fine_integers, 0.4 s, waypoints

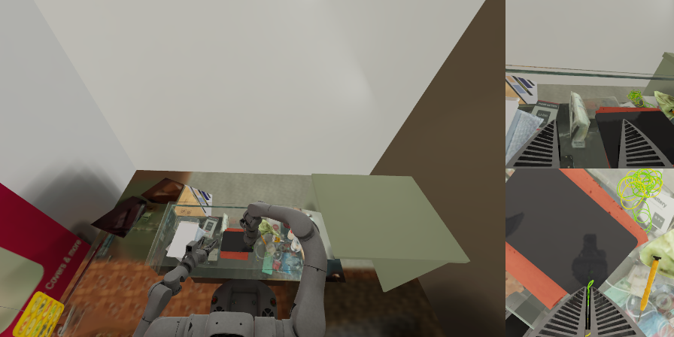R 460 -54 51, 0 0 -100, 64 -77 0, 2. L 460 198 109, 81 -29 -51, -22 -96 20, 81. Camera -43 -56 1279, 69 0 -73, 2 -100 1
46012,-5421,5087,-29524,-10679,61,214,46008,19756,10887,25046,-1424,13739,8051

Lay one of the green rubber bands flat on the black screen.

46493,-3532,3137,-30093,-8961,26,0,46006,19761,10880,25051,-1432,13720,7996
